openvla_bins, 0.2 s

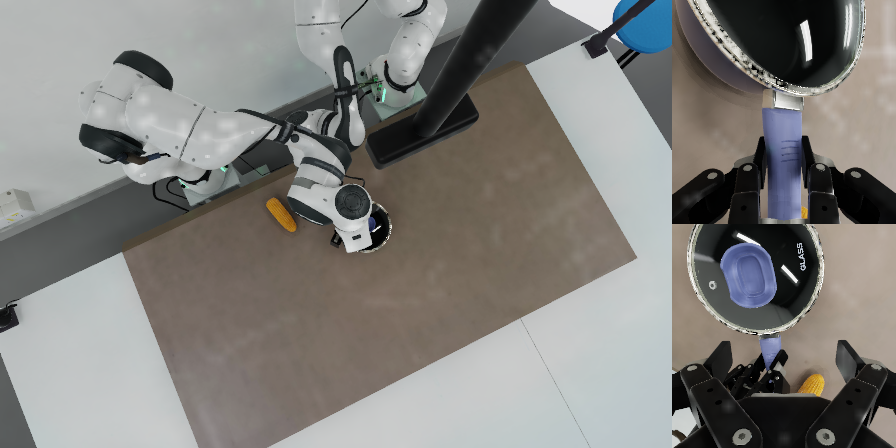R 28 0 1006, 0 12 99, -44 89 -11, 88. L -32 -33 1130, 21 71 67, -21 71 -68, 30. Camera 1192, 0 -14 -99

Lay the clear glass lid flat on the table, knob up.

142 119 139 127 127 121 255 127 123 129 128 128 130 0
